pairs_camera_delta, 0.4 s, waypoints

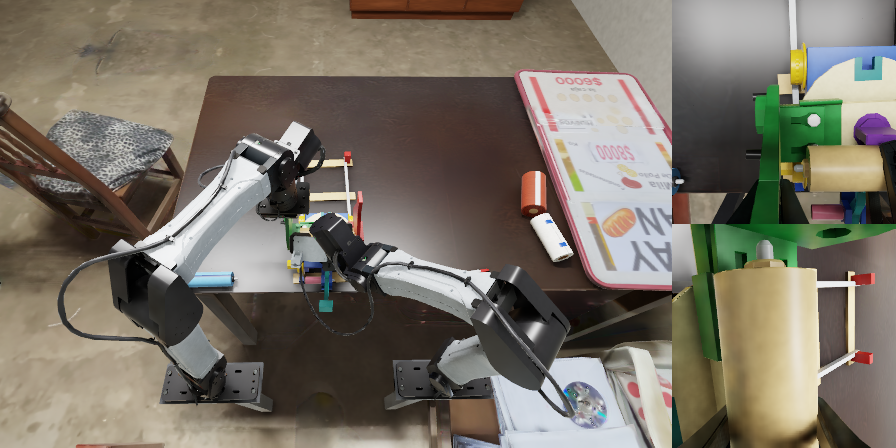R -21 27 824, -28 -26 92, 0 -96 -27, 36. L -107 -28 764, -5 27 96, 100 1 4, 8. Camera 843, 2 -51 -86

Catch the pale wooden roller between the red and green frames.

R: position x=-2 y=+1 z=+0 rotation rx=-0.1 ry=+0.0 rz=-0.1 grip=-36 | L: position x=+22 y=-4 z=+2 rotation rx=+0.3 ry=+2.9 rz=-0.9 grip=-8
